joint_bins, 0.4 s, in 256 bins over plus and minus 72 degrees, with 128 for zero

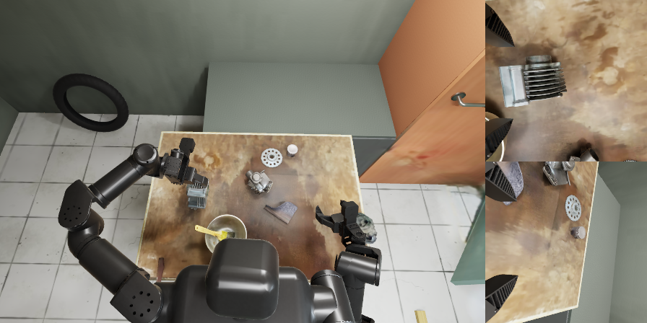R joints 24 -15 -31 -154 -6 72 39, 368 -341 146, 79 20 -58, 25 -97 0, 94. L joints -95 56 -95 -97 165 57 70, 427 206 165, 5 -12 -99, -17 -98 11, 94. Camera 23 3 1242, 43 0 -90, 2 -100 1

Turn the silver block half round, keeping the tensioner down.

128 128 128 128 128 128 128 255 127 122 123 129 135 119 138 255
